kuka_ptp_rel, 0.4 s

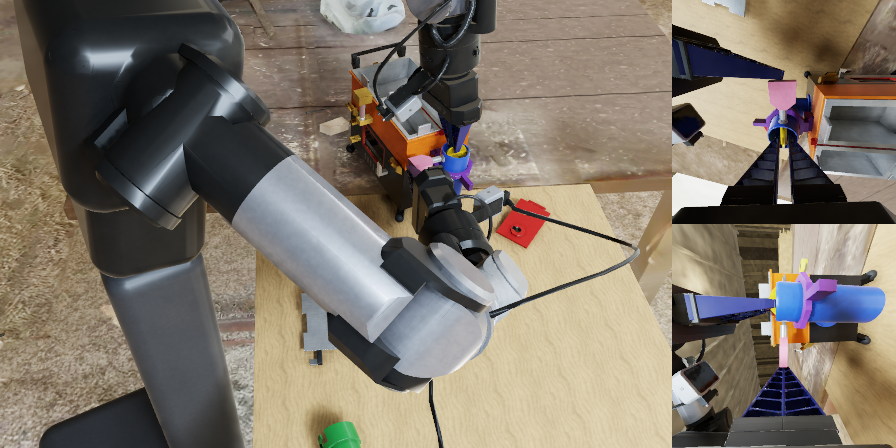R joints -42 -62 71 -84 -11 -48 38, 369 -66 182, 32 94 -9, 0 -10 -100, 0. L joints -112 23 -100 -61 115 62 -146, 451 -61 197, 6 -12 -99, 6 99 -11, 14. Camera -108 -718 895, 32 61 -73, 89 -46 0

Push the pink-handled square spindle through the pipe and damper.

R: PTP_REL {A1 -0.44, A2 0.29, A3 0.11, A4 0.97, A5 0.09, A6 -0.53, A7 0.42}
L: GRIP(14.3)
